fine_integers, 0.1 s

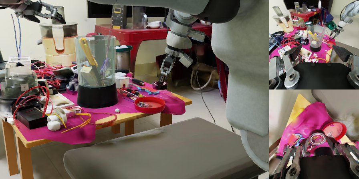R 518 -55 69, 22 21 -95, -70 71 0, 60. L 546 338 319, 45 -76 -47, -86 -51 0, 101. Camera -410 625 398, 82 -50 -29, -52 -85 0
51844,-5471,6864,-10782,26343,1632,5993,54632,33769,31923,20173,-11551,12197,10131

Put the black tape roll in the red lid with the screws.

49498,-2379,7044,-10925,26278,1698,1896,54631,33757,31904,20172,-11552,12192,10113
